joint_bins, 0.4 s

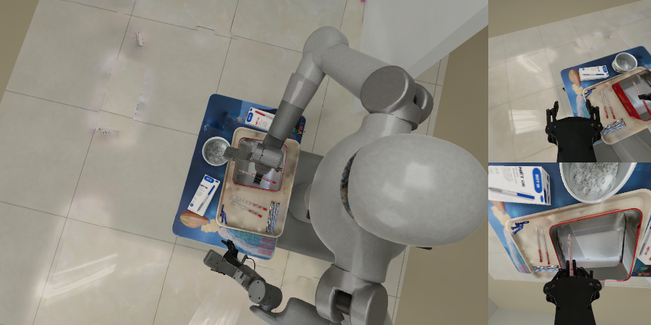R joints 39 32 -93 -100 128 6 -60, 233 -26 89, 2 17 -98, -6 -98 -17, 7. L joints 44 30 -8 -129 -23 44 -6, 291 269 212, 62 -16 -77, -25 -97 0, 70. Camera 265 95 1348, 3 -12 -99, -96 -27 1

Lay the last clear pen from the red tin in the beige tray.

111 108 139 140 117 119 142 0 128 128 128 128 128 128 128 255
